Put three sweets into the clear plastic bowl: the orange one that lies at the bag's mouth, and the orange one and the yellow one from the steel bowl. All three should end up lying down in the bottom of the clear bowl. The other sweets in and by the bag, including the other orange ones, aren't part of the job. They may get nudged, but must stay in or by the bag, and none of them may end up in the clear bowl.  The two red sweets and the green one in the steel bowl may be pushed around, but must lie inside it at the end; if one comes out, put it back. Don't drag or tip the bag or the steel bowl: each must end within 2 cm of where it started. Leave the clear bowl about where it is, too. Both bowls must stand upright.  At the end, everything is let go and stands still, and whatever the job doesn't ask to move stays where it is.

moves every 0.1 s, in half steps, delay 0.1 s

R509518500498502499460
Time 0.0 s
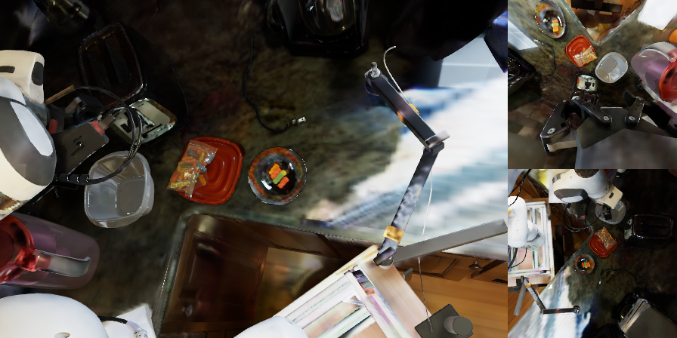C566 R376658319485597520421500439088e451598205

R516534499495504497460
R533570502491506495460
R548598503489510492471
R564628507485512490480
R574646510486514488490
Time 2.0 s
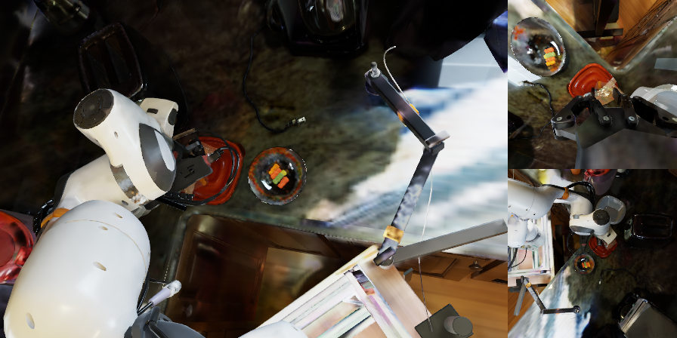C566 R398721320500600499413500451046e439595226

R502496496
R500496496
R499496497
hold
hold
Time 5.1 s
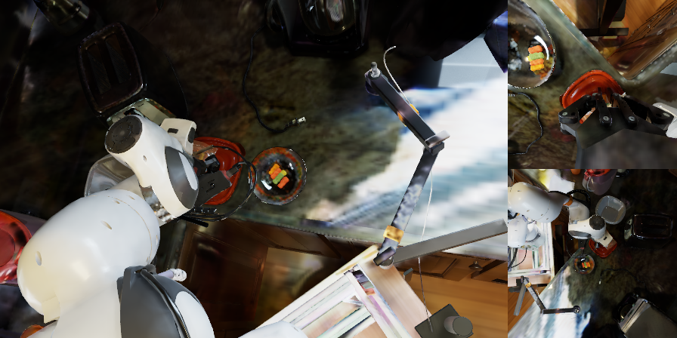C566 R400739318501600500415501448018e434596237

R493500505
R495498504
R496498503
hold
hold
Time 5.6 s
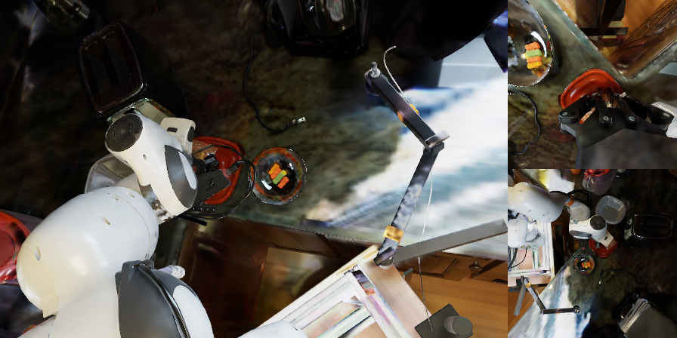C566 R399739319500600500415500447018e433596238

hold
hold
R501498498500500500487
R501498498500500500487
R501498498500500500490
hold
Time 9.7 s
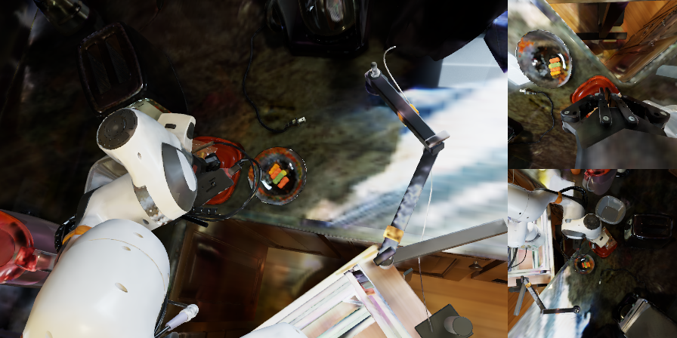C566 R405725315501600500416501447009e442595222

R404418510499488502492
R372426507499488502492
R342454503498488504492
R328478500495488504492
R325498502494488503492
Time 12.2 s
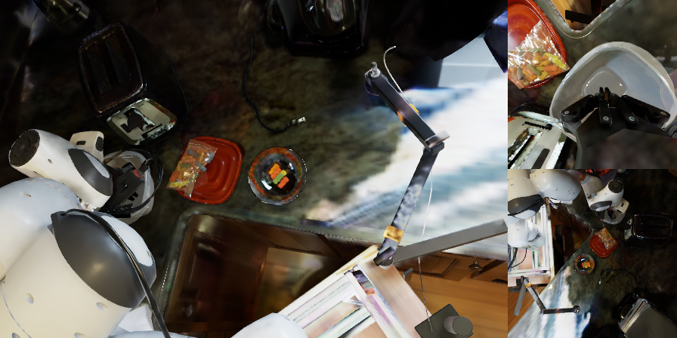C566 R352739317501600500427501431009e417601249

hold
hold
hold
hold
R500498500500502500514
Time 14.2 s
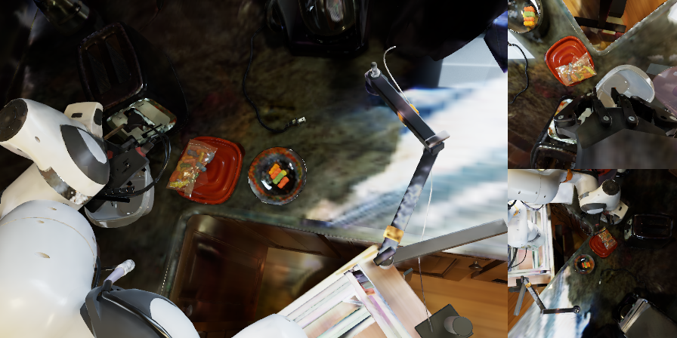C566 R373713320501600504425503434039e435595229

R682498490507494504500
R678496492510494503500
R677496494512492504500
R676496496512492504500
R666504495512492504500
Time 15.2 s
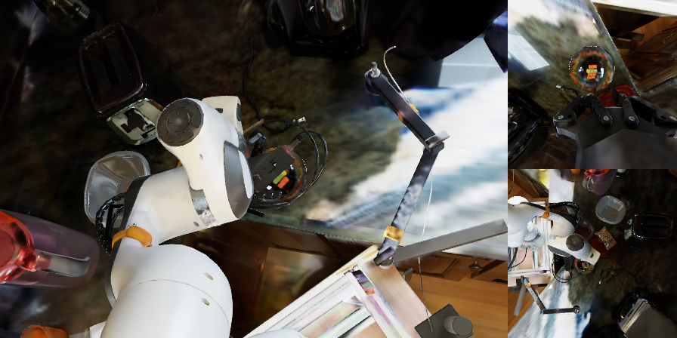C566 R434720320498599512425506435039e450597211

R536534505501494498500
R525518509501494498500
R519506508502494496500
R516500508502494496500
R517498507
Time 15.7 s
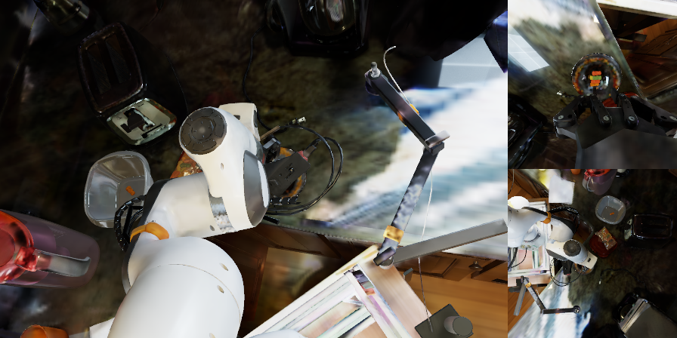C566 R436725320498599512425506434039e450596214

R517498507
R515498506
R511498506
R504500505
hold
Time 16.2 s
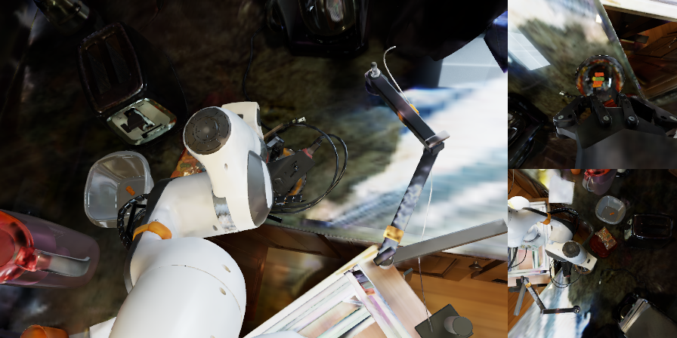C566 R438725320498599513427507432039e449596214

hold
hold
hold
hold
hold
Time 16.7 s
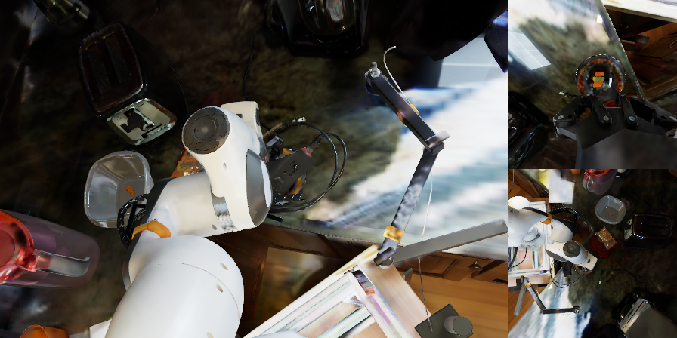C566 R438725321499599513427508432039e449596214

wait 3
R505518498499498502500
R512538499499496502500
R515554501499494502500
R512560499499494502500
R506556497
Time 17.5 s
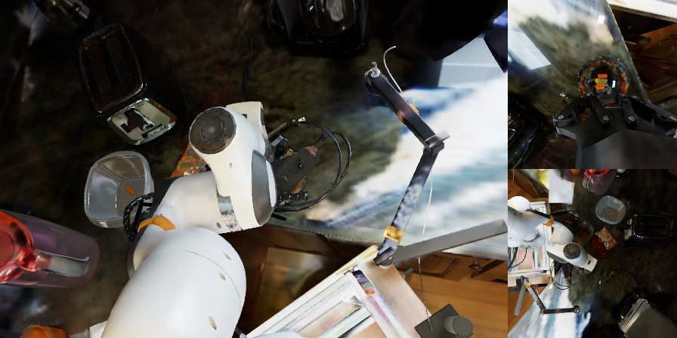C566 R441729322499599513428508431039e448595218

R497546496
R493536496
R489530494
R489526494
R489520494
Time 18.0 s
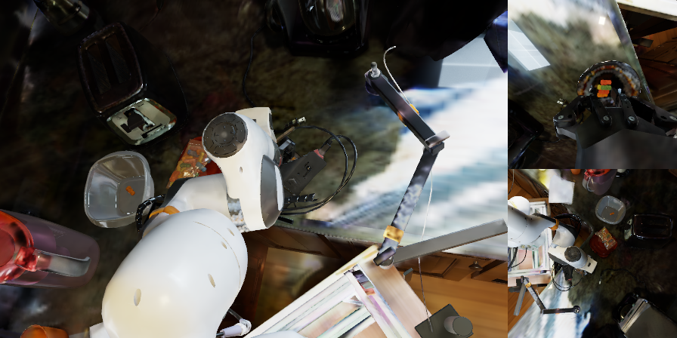C566 R442736322500599512429508430039e446595227

R489516494
R488516493
R488516493
R488516493
R489514492
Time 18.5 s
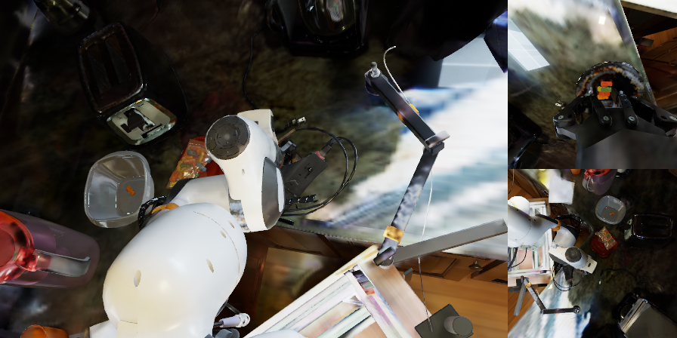C566 R442739322500599512429508430039e445595230

R490510493
R490506493
R490504493
R488502493
R488502493
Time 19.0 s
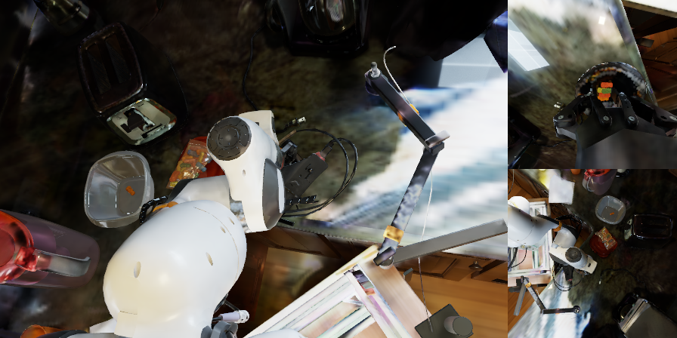C566 R442740322500599512429508430039e445595231

R490502493
R494500494
R496498495
R496496498
R498496499
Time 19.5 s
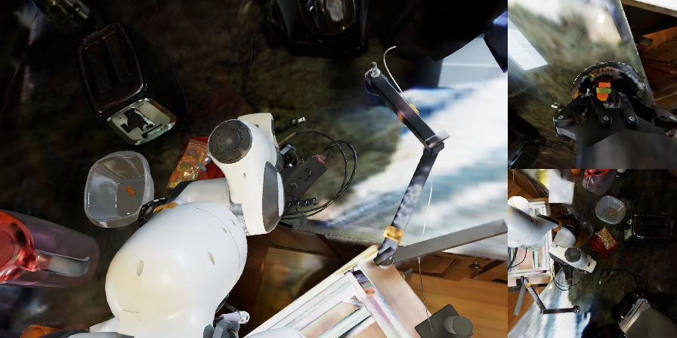C566 R441740321498599512429507430039e445595231

R498496499
R498496499
hold
hold
hold
hold
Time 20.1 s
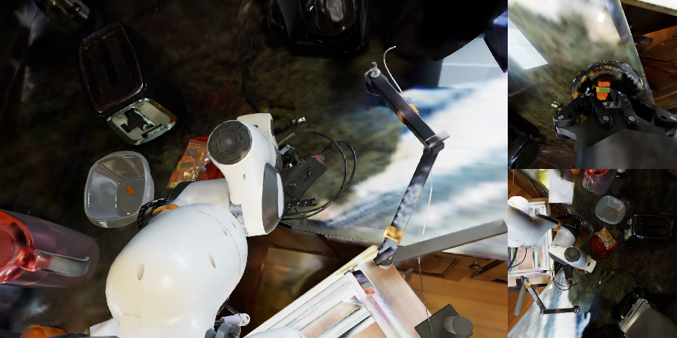C566 R441740321498599512429507430039e446595231

hold
hold
R502500501500500500483
R502500501500500500483
R502500501500500500486
R502500501500500500495
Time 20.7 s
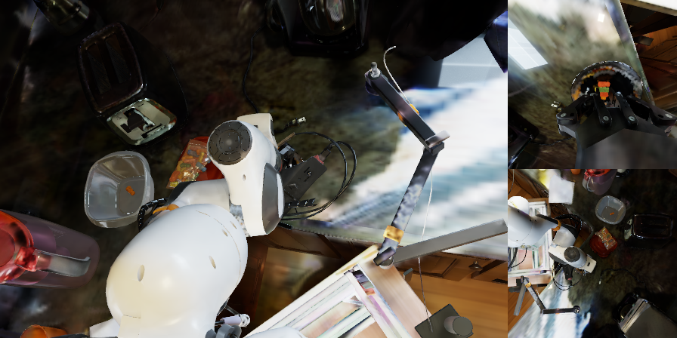C566 R441740321498599512429507430025e446595230

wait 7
R500496500
R500490500
R500480500
R500472500
R502476496
R503482495
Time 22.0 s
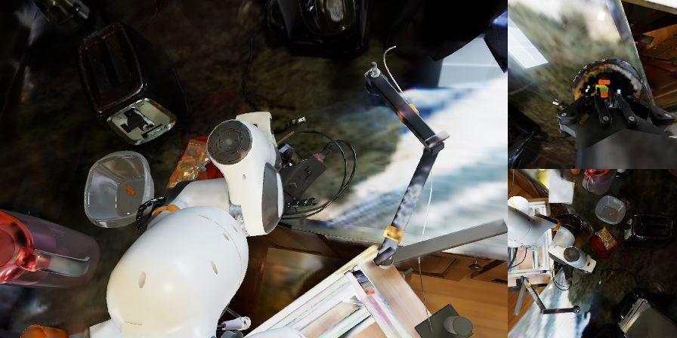C566 R440738322497599514429507430023e446595229

R506488494
R506494492
R508496493495500497500
R507496495
R503496499
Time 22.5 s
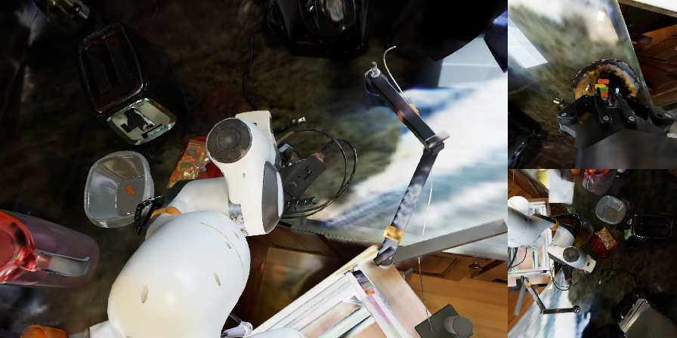C566 R441737321496599513429507429023e447595227

R501496503
hold
hold
hold
hold
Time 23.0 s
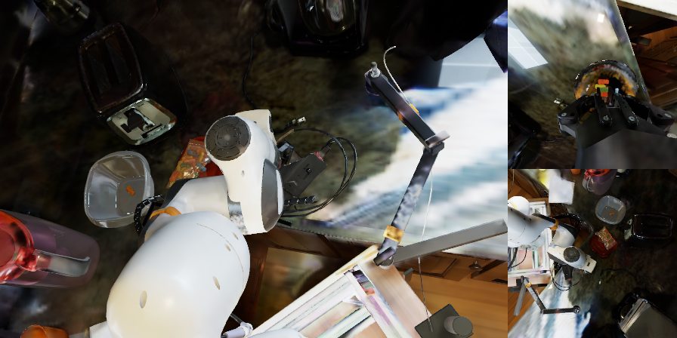C566 R441736321497599512430507429023e447595226

hold
hold
R510504489495500497500
R520504479489498494500
R531502471486498493500
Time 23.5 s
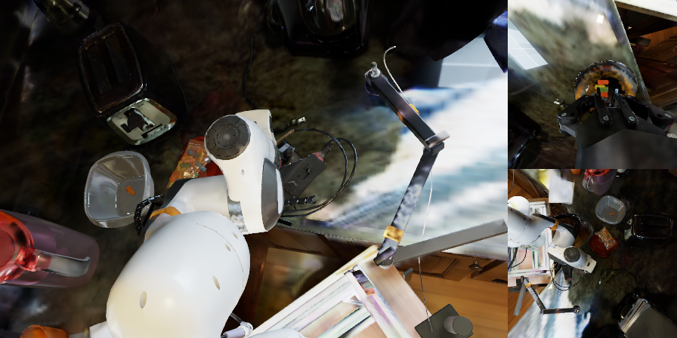C566 R441736320498599511429506429023e447595226

R535500469484500492500
R527502474489500494500
R520504479493500496500
R509504487
R504502493
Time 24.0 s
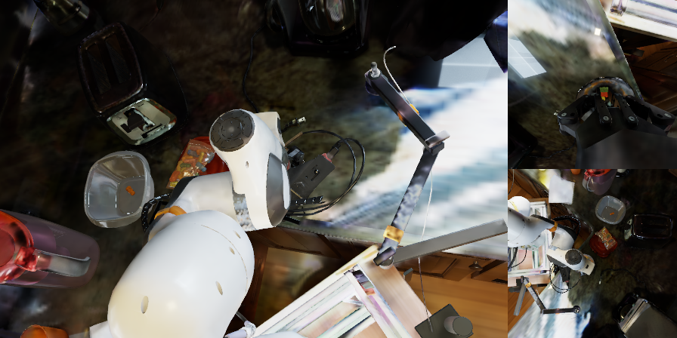C566 R447737316502600502430503429023e447595225

R500500496500500500511
R497500496500500500511
R497500496500500500510
hold
R495490502
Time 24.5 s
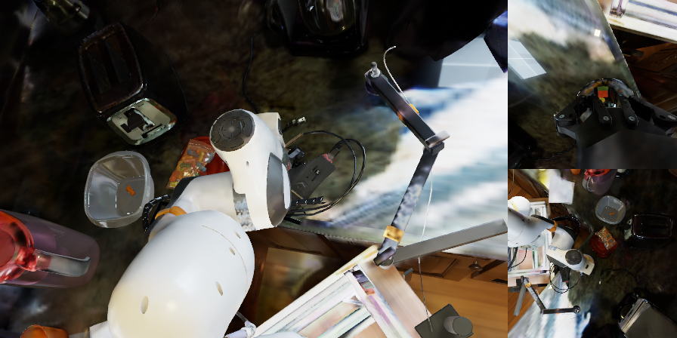C566 R447737315503600502430503429034e447595225

R493478505504500502500
R483474518514504507500
R476472528522506514500
R478480525520506513500
R474488523523506517500
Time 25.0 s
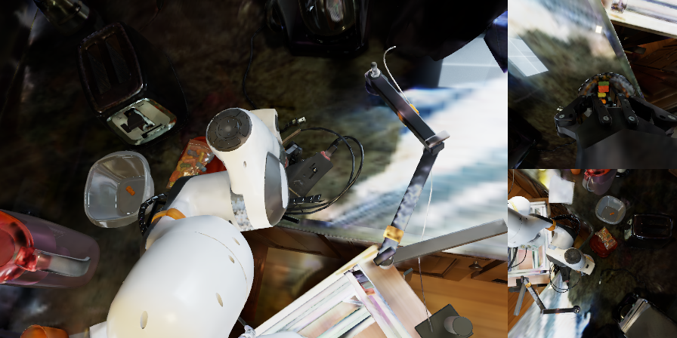C566 R446734318501600506429505430034e448595222

R474494520522506518500
R472496519522506518500
R473496517520504517500
R476498512516500513500
R477498513514498512500
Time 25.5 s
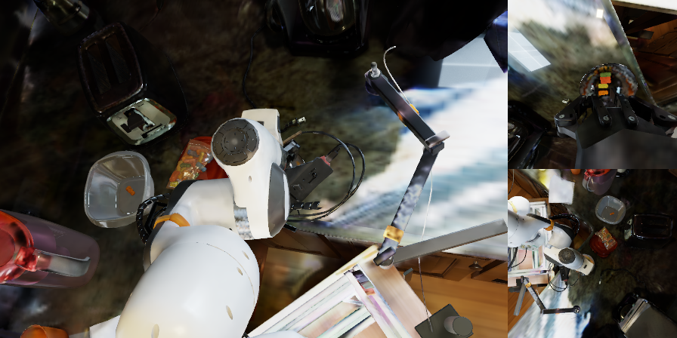C566 R443732321495599516425507435034e449595220

R479498514517498511500
R478498516519500512500
R480498512517500511500
R485500508511498508500
R488500505510496507500
